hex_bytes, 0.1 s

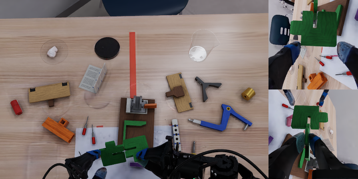R 11 685 69, -93 32 20, -15 -80 58, 6. L -82 705 61, 57 40 72, 15 81 -57, 58. Camera 814, 0 94 33, 100 0 0

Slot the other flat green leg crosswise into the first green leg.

800800800800800800FFF82E80582D8008008007F0
